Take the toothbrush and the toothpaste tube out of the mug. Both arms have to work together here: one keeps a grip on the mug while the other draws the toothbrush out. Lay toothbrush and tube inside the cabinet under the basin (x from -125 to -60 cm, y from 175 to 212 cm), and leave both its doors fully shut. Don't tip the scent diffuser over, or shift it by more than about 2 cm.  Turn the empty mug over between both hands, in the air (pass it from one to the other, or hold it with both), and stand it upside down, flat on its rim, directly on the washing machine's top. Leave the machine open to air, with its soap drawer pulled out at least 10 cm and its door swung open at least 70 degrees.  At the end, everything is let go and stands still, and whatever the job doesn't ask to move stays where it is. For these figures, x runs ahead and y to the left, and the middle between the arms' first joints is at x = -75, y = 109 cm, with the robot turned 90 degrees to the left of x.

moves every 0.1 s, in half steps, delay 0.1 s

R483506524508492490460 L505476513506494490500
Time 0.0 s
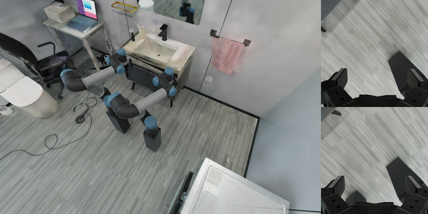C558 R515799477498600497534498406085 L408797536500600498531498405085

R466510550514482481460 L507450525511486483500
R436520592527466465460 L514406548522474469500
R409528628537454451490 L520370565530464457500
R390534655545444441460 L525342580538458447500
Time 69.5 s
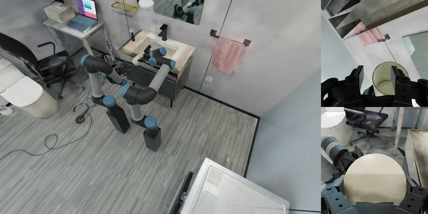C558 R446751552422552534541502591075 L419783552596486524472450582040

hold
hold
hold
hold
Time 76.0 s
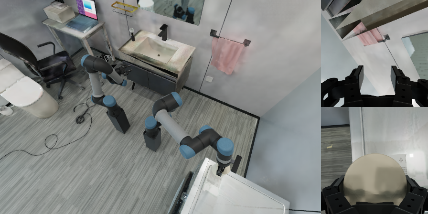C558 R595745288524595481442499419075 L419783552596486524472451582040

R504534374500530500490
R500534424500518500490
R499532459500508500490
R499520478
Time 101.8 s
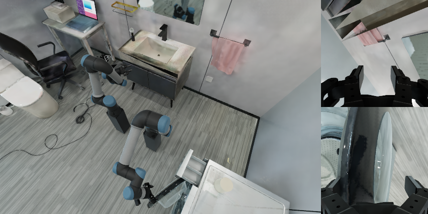C558 R487833267551586504459520589085 L419783552596486524472451582040

R429486667520540555500
R440486670520542553500
R453490674512548548500
R464492675508552545500
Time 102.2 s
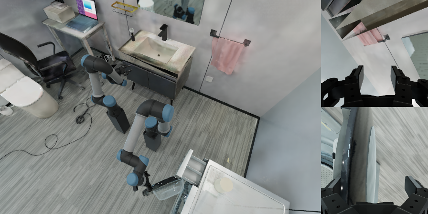C558 R479832287531595506471504596085 L419783552596486524472451582040

R479496676501554545500
R489498678499556543500
R501500674499556541500
R510500672499556541500
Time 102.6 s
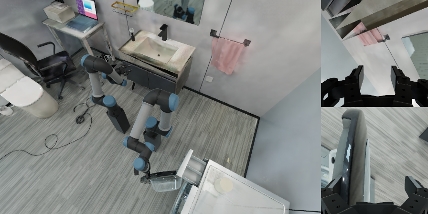C558 R477831308514599502493499600085 L419783552596486524472451582040

R518500660500552539500
R524500648502550536500
R526500631502544530500
R530500618503540524500
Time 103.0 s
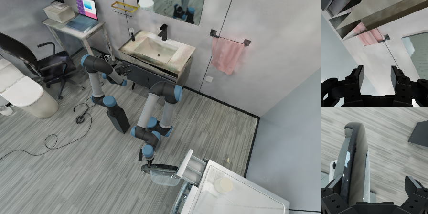C558 R479831325500600501513499599085 L419783552596486524472451582040

R529500598503534516500
R528500584502528510500
R524500566501522506500
R520498553501518504500
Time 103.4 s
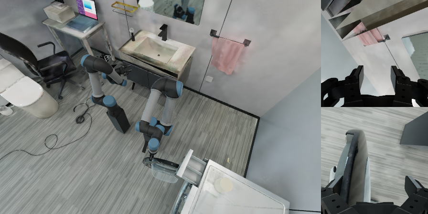C558 R482831337493600502527500596085 L419783552596486524472451582040

R514498536500512502500
R509498523500508502500
R505498513
R502500508
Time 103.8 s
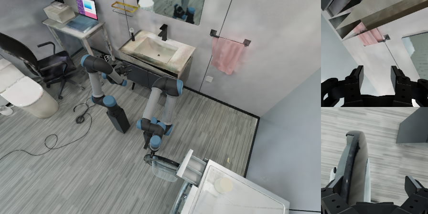C558 R484831342492600503533500594085 L419783552596486524472451582040

R499500504
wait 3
R500488498
R501476496
R503450493
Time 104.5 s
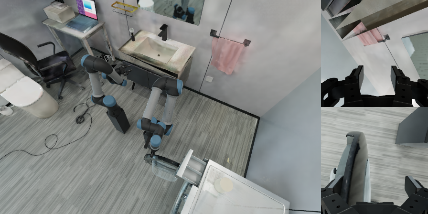C558 R485831343491600503534500594085 L419783552596486524472451582040

R506428490
R512398487
R517374486
R520366488
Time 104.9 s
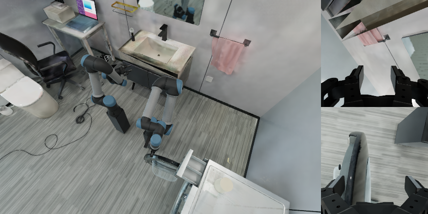C558 R485822342492600504534499594085 L419783552596486524472451582040

R522362487
R520380490
R518396490
R512428491
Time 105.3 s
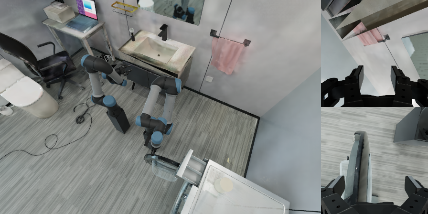C558 R488808341491600504534499594085 L419783552596486524472451582040

R509454494
R505472495
R503484495
R501490496
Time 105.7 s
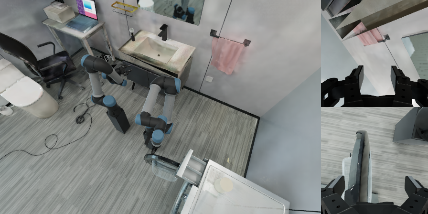C558 R489802341491600504534500594085 L419783552596486524472451582040

R501494496
R499496496
hold
hold
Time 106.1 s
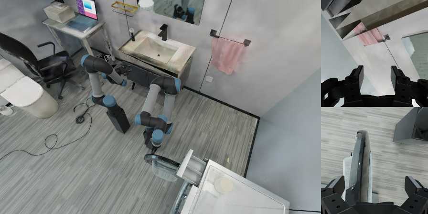C558 R489801340491600503534500594085 L419783552596486524472451582040

hold
hold
hold
hold
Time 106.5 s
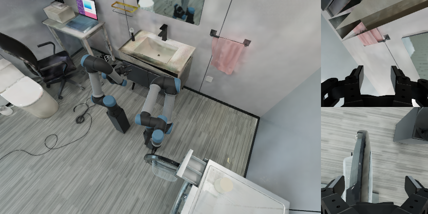C558 R489801340491600503534500594085 L419783552596486524472451582040

hold
hold
hold
hold
